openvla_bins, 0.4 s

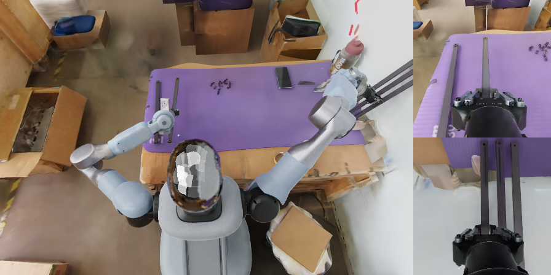R 834 -180 1055, 88 20 44, -4 -88 47, 21. L -189 -161 1257, 1 -29 96, 100 2 0, 21. Camera 1111, -1 -46 -89

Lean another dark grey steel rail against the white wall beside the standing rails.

128 129 131 128 128 128 0 128 128 128 128 128 128 0
